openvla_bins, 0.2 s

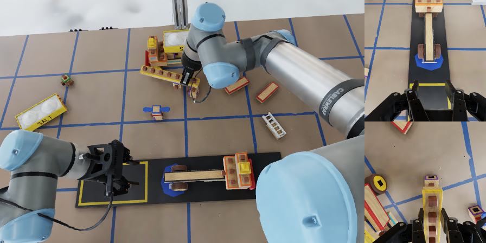R 13 -154 843, -17 30 94, -32 88 -34, 31. L -136 149 670, 53 32 79, 4 92 -39, 54. Camera 807, -6 -39 -92

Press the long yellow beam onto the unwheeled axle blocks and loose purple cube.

128 128 127 128 128 128 0 128 128 128 128 128 128 157
